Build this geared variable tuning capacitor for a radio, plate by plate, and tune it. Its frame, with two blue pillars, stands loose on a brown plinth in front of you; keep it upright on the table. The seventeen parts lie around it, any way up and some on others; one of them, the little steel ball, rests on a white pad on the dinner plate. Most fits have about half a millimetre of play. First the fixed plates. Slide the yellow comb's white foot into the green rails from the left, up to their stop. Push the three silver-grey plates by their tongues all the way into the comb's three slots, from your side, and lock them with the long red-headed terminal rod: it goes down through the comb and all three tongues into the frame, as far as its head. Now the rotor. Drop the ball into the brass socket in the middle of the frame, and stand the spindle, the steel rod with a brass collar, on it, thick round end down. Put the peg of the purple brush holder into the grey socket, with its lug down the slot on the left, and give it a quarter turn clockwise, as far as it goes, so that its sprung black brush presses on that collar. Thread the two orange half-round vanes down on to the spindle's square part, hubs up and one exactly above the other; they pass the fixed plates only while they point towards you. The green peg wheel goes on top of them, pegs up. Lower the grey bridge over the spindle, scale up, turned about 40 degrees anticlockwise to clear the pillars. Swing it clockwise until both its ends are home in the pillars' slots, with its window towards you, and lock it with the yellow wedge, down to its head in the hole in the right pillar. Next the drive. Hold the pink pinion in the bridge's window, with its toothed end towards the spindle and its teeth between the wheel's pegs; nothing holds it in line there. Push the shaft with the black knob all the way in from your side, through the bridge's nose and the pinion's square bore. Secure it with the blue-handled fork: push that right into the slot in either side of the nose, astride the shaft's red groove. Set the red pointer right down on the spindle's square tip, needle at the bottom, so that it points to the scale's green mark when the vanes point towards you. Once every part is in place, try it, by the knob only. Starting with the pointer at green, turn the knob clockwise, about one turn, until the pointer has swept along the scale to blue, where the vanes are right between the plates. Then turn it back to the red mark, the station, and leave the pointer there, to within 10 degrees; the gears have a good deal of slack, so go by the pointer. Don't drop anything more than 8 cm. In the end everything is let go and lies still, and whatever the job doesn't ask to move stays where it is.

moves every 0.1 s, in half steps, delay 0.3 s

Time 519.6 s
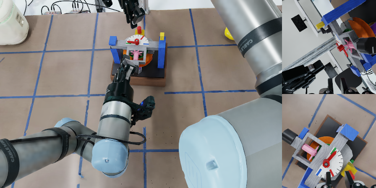C565 R486630375499600499447500585025 L482632342507520598450585486016

L509578462522502488500
L505568462520502488500
L503558464516502490500
L499546470514502492500
L500534478510500494500
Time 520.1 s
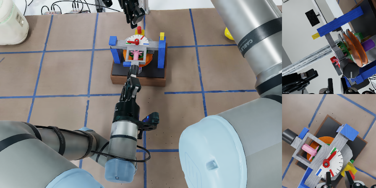C565 R486630375499600499447500585025 L486645337509506599456590499016

L500522486506500496500
L500512492
L500506496
hold
hold
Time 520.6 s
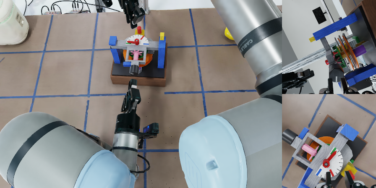C565 R486630375499600499447500585025 L486652333510499600460591505016

hold
hold
hold
L500498510500500500531
L502498520500500500531
L503500526500500500531
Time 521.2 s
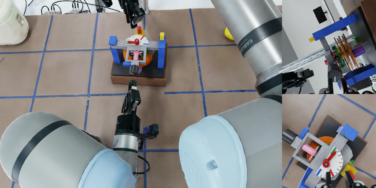C565 R486630375499600499447500585025 L486653333509499600460592505016

L503500530500500500531
L503500530500500500520
L503500530500500500506
L503500528
L503500524
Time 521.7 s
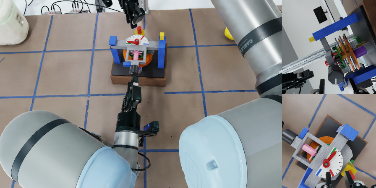C565 R486630375499600499447500585025 L486652335509498600461592505044

L500500522
L500500520
L500502518
L500502518
L500502516
